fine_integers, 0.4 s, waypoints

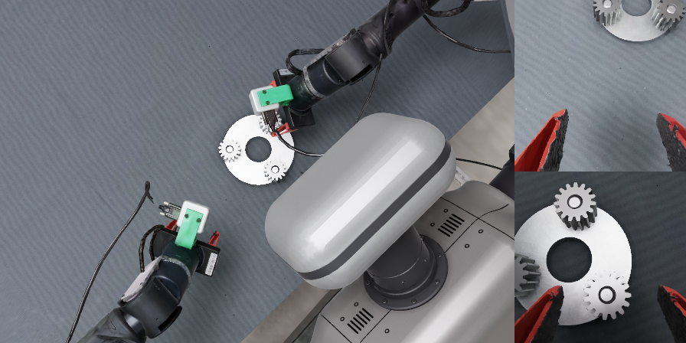R 347 -104 68, 25 50 -83, 89 -46 -1, 62. L 282 142 123, 25 -50 -83, -89 -45 0, 62. Camera 151 125 1207, 12 -12 -99, -69 -72 0
34719,-10389,6831,-23360,-14247,-7158,6231,28246,14220,12261,23325,-14358,7152,6241

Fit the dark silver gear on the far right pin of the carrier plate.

33099,-20732,10962,-23529,-14382,-7097,6366,28301,14418,12228,23341,-14351,7159,6348
